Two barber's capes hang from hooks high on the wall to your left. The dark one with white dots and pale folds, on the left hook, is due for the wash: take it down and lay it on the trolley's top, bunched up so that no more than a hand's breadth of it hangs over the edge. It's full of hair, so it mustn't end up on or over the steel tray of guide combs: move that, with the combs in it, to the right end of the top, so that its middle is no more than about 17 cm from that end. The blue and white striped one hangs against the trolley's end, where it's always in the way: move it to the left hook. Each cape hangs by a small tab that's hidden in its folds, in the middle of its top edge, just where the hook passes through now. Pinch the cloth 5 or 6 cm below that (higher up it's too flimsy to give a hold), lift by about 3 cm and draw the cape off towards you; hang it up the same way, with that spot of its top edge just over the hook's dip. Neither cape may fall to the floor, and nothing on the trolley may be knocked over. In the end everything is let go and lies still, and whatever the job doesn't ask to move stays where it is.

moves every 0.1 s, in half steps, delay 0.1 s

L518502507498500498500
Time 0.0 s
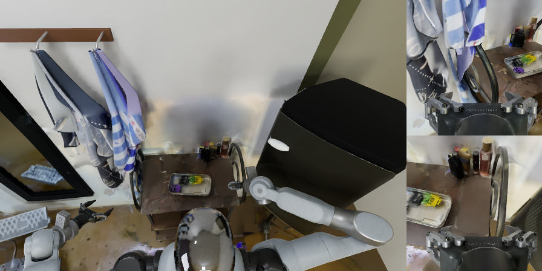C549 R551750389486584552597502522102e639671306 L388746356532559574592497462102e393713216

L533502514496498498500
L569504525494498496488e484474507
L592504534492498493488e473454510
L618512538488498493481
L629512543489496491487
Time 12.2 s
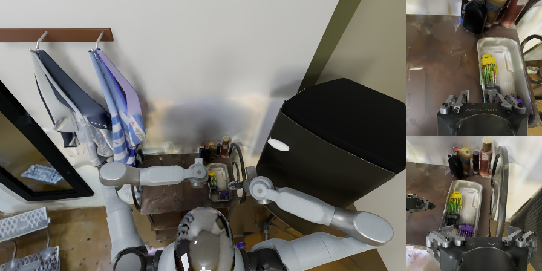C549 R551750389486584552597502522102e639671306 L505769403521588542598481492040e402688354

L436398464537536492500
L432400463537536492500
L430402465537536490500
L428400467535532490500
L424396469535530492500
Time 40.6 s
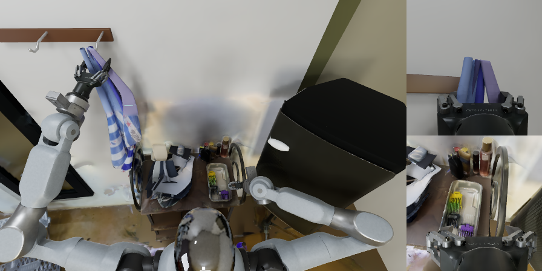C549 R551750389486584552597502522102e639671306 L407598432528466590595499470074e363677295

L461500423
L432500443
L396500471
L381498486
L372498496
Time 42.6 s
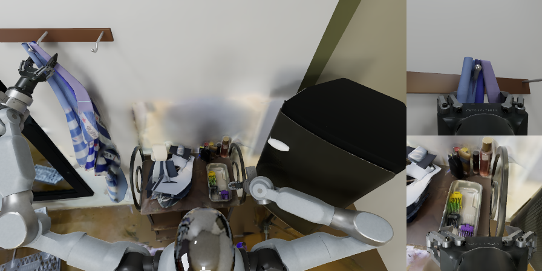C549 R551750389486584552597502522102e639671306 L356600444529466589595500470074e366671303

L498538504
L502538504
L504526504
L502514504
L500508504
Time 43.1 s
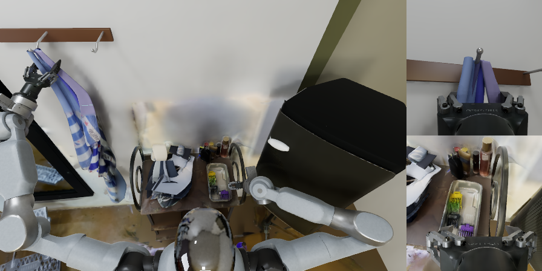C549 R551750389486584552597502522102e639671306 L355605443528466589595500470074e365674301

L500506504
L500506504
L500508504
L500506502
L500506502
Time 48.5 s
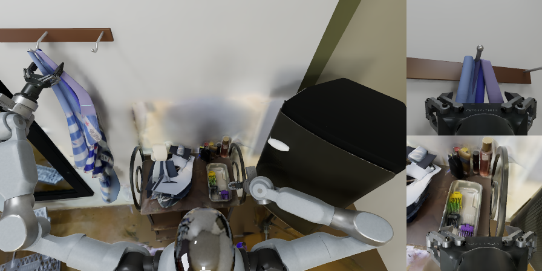C549 R551750389486584552597502522102e639671306 L355606444528466590595500470102e365674301

hold
hold
hold
L495504484
L490510467
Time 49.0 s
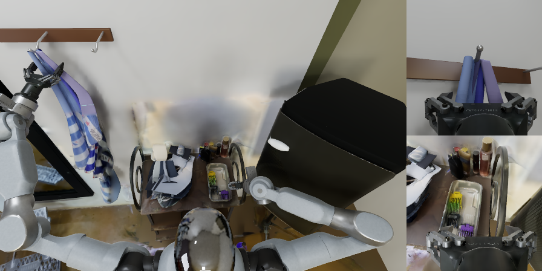C549 R551750389486584552597502522102e639671306 L355606443529466590595500470102e364676299

L480522441
L481528425
L480528412
L486526413
L486524413
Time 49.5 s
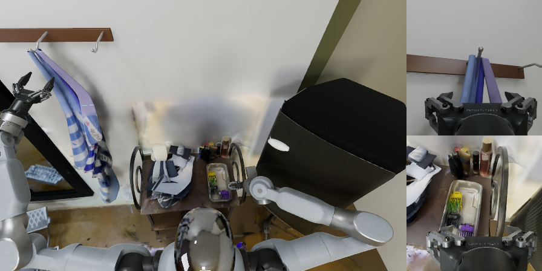C549 R551750389486584552597502522102e639671306 L349614425528467590596500470102e361688288

L484524415
L489516431
L491510449
L500504476
L501498490
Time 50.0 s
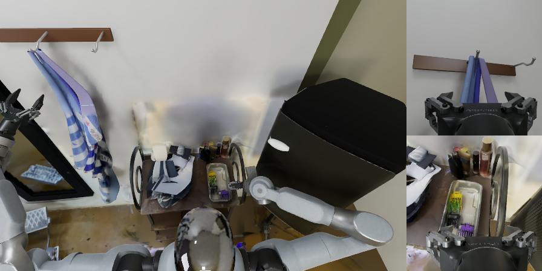C549 R551750389486584552597502522102e639671306 L345619410528466590595500470102e361700281

hold
hold
hold
hold
hold
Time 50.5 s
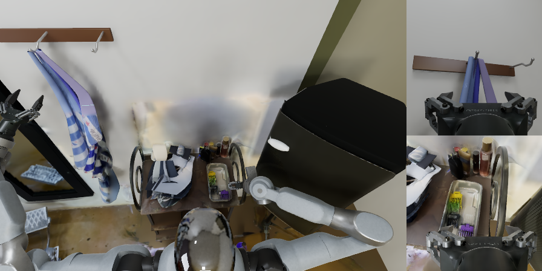C549 R551750389486584552597502522102e639671306 L346619410528466590595500470102e361700281

hold
hold
hold
hold
hold
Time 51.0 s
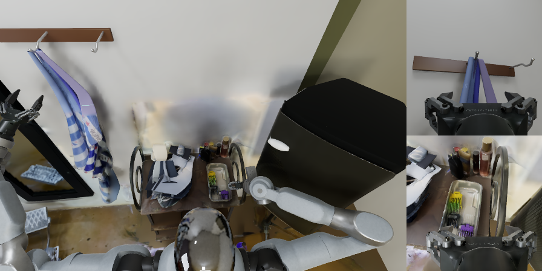C549 R551750389486584552597502522102e639671306 L346619410528466590595500470102e361700281

hold
hold
hold
hold
hold
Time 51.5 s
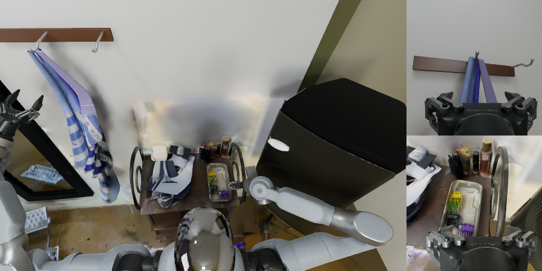C549 R551750389486584552597502522102e639671306 L346619410528466590595500470102e361700281

done
